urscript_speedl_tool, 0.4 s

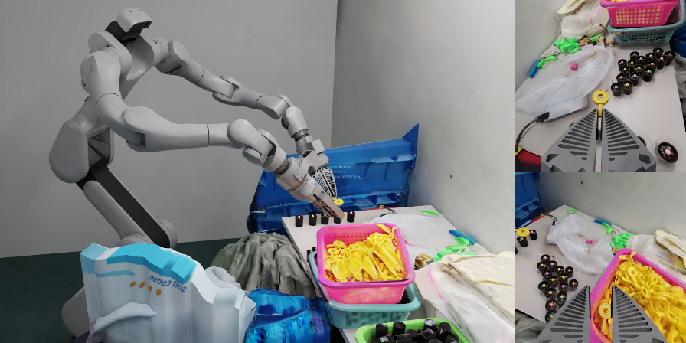R 236 706 1559, 68 70 21, 50 -24 -83, 37. L 274 791 1903, 43 74 -52, -89 23 -40, 6. Camera 907, 0 34 94, 100 0 0

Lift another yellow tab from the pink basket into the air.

speedl(in_tool([-0.041, 0.097, 0.014, -0.15, -0.06, 0.49]), a=5) # right
rq_move(178) # right
speedl(in_tool([-0.025, -0.032, 0.022, 0.20, -0.08, -0.47]), a=5) # left
rq_move(255) # left
